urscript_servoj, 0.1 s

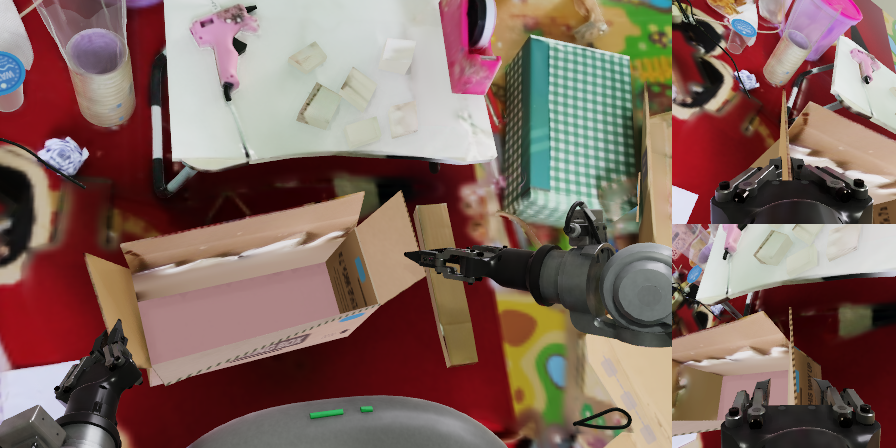R joints -26 23 -42 114 104 -21 18, 390 -120 271, 38 53 -76, 21 -85 -49, 46. L joints 112 -62 -35 -123 -65 13 -17, 310 278 250, 75 -9 -66, 31 -83 47, 8. Camera 140 201 1079, 33 -23 -91, -8 -97 22
servoj([-0.4523, 0.4006, -0.7329, 1.9977, 1.8183, -0.3714, 0.3223]) # right
rq_move(133) # right
servoj([1.9481, -1.0771, -0.6195, -2.1508, -1.1422, 0.2211, -0.3036]) # left
rq_move(234) # left

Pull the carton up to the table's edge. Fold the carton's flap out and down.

servoj([-0.4322, 0.3498, -0.7128, 2.0914, 1.8614, -0.3828, 0.3912]) # right
rq_move(132) # right
servoj([1.9485, -1.0772, -0.6195, -2.1490, -1.1427, 0.2221, -0.3069]) # left
rq_move(255) # left
